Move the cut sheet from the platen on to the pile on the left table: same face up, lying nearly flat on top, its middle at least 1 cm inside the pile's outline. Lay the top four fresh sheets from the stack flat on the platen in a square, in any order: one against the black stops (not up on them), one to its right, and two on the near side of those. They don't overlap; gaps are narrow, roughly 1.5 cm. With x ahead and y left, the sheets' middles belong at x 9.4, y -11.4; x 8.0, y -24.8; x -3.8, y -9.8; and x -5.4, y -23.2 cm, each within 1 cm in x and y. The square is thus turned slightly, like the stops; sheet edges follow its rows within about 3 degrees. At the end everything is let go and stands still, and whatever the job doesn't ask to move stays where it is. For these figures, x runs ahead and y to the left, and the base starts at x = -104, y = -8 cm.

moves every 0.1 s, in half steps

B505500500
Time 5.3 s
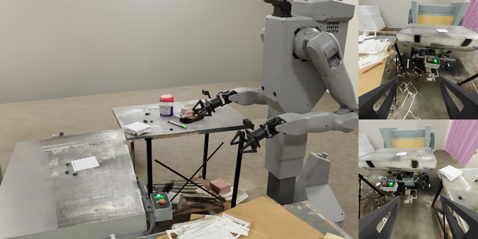C520 R521685790411535470469502595090e674675835 L565689674414540468464497593089e711674733 E500547

L502506501 B510499500
R501498496 L502506501 B515499500
B518499500
B519499500
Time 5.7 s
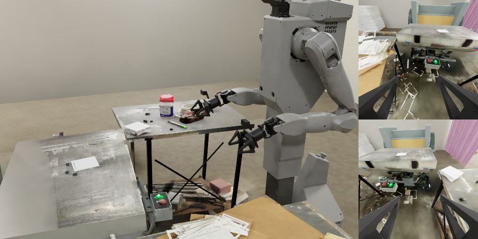C520 R518685789411535470469502595090e671675834 L562689673414540468464497593089e709674732 E500547

B519498501
B519498501
B519498500
B519498500
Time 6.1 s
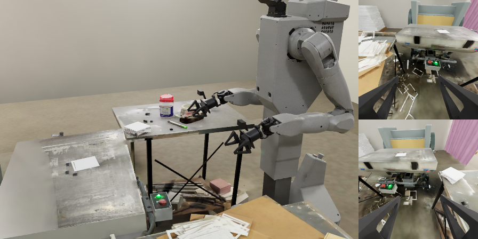C520 R514685788411535470469502595090e667675833 L557689671414540468464497593089e704674731 E500547

B519498500
B519498500
B519498501
B519498501
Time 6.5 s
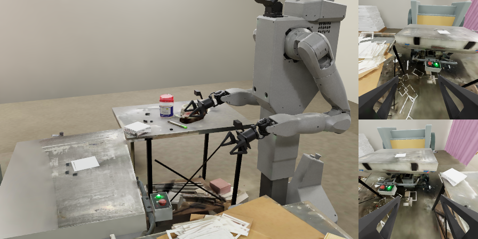C520 R509685786411535470469502595090e662675831 L552689670414540468464497593089e699674730 E500547

B520498500
B520497500
B520497500
B519497500
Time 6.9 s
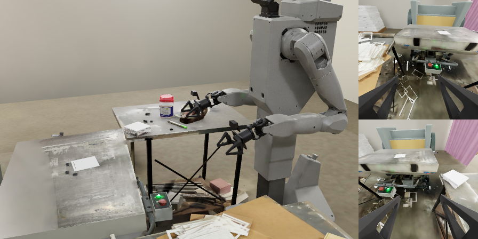C520 R504685785411535470469502595090e657675830 L548689668414540468464497593089e695674728 E500547

B519498501
B519498501
B519498500
B519498500
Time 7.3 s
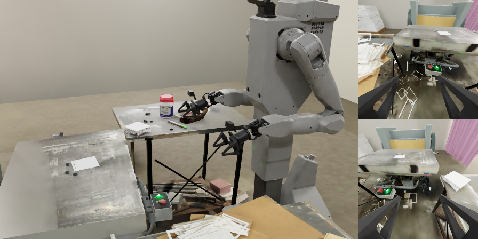C520 R500685784411535470469502595090e653675829 L544689667414540468464497593089e690674727 E500547

B519498500
B519498500
B519498501
B519498501
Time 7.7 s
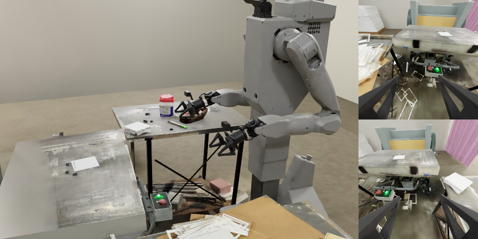C520 R495685782411535470469502595090e648675827 L538689666414540468464497593089e685674726 E500547

B519498500
B520498500
B520498501
B520498501
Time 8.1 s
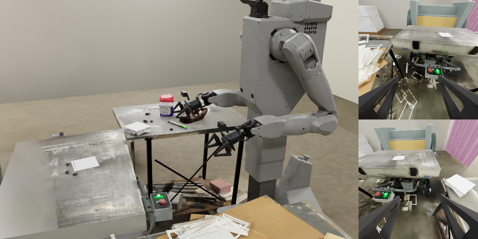C520 R491685781411535470469502595090e644675826 L534689664414540468464497593089e681674724 E500547

B519498500
B519497500
B519497501
B519497501
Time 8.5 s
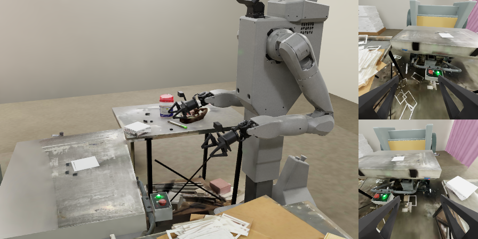C520 R485685779411535470469502595090e638675825 L529689663414540468464497593089e676674723 E500547

B519498500
B519498500
B519498501
B519498501
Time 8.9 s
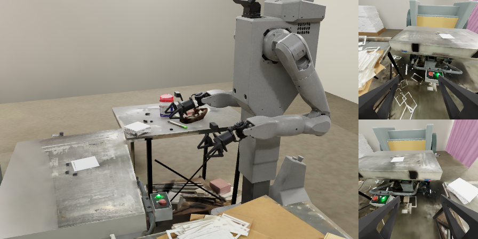C520 R481685778411535470469502595090e634675823 L525689662414540468464497593089e671674722 E500547

B519498501
B520498500
B520498500
B520498501
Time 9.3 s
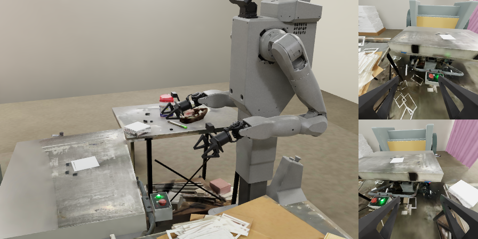C520 R476685776411535470468502595090e629675822 L520689660414540468464497593089e667674720 E500547

B519498501
B519498500
B519498500
B519498501
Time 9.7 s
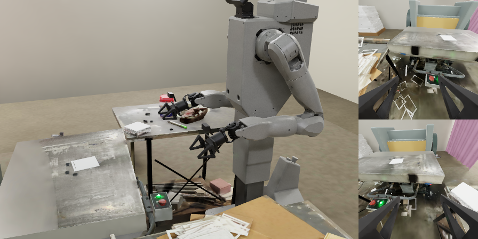C520 R471685775411535470468502595090e624675821 L515689659414540468464497593089e662674719 E500547

B519497501
B519497501
B519497501
B519498500
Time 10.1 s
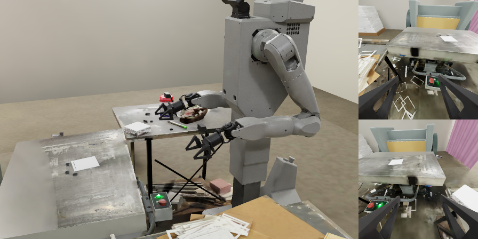C520 R467685773411535470468502595090e619675819 L511689657414540468464497593089e657674718 E500547

B519498500
B519498501
B520498501
B520498500
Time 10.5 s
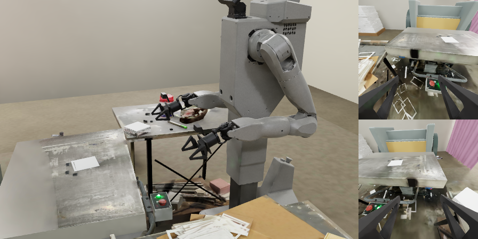C520 R462685772411535470468502595090e615675818 L506689656414540468464497593089e653674717 E500547

B520498500
B519498501
B519498501
B519498501
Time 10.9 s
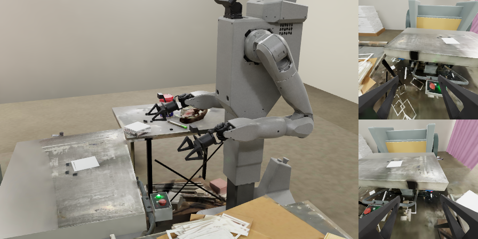C520 R457685770411535470468502595090e610675816 L501689654414540468464497593089e648674715 E500547

B519498501
B519498500
B519498500
B519498500
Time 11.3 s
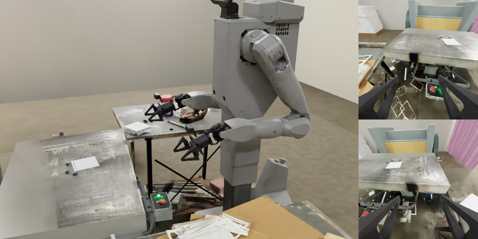C520 R453685769411535470468502595090e605675815 L497689653414540468464497593089e643674714 E500547

B519497501
B519497501
B519497501
B515498500
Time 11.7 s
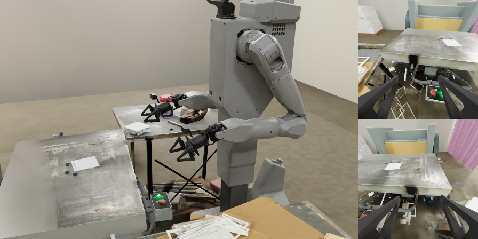C520 R448685768411535469468502595090e601675814 L493689652414540468464497593089e639674713 E500547

B510499500
B505499500
hold
hold
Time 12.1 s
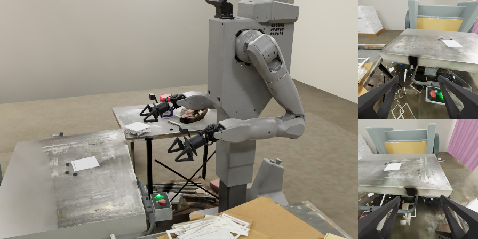C520 R446685767411535469468502595090e598675815 L491689651414540467464497593089e637674711 E500547

hold
R497504509507492498500 L478502507493508495500
R495508519515484499500 L457506512488514493500
R491512531522476499500 L439506516483520489491
R488514540526472499500 L431502514479522488491
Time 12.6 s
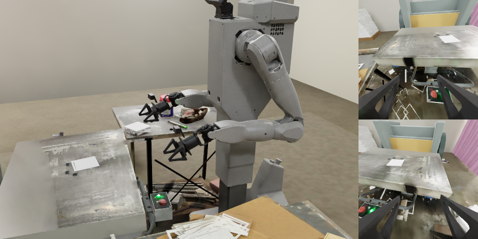C520 R446686768415538463458496591090e595675822 L485691654414542472471505596085e634676706 E500547

R488516538529470497500 L429502515478524490490
R491518537529470497500 L431504515480524491495
R490516539529470498500 L432506512479524488492
R488516540530470498500 L431506514479524488494
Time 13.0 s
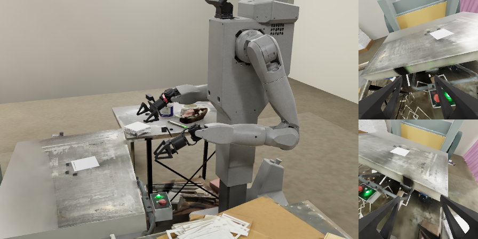C520 R444689775426548453438480576090e584670845 L470693660413546482492522597071e623680688 E500547

R487518542530470498500 L430502511478524490491
R489518543531470496500 L430502511478522490494
R487518542530470498500 L431504509478522490492
R487516542529468497500 L428502510478522490495
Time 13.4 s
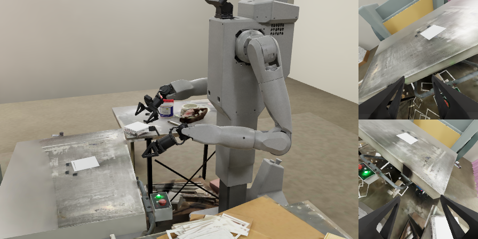C520 R443693782438559448424470558090e573662862 L456695665415551490510535593060e610680674 E500547

R487516542529468497500 L429502508478522490492
R486514544530470498500 L430500507478522490494
R485514541530470500500 L430500507478522490491
R486514540528470499500 L428500506478522490495
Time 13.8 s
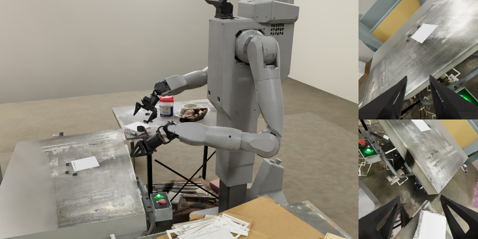C520 R441696790450570449414462534090e560651876 L443698670418557497529546584049e595678661 E500547

R488514540527470497500 L426500505478520490492
R486512538526470499500 L426498505478520490494e411480464
R484510539528470499500 L427496508478522490491
R485510537526472499500 L426496510480522491495
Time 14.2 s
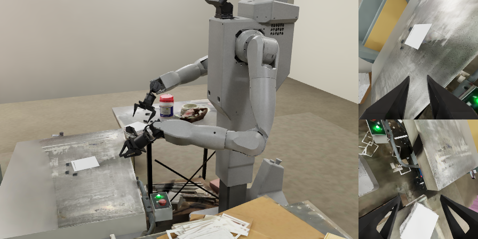C520 R440700797462580453408461508090e548639885 L430700674423564501546554570038e578674654 E500547

R482510538526472499500 L425498513480522491492
R482510538526472499500 L424496505478522490494
R482508538526470499500 L423494506478522490491
R479506539525470501500 L422494510477522492495e407466498
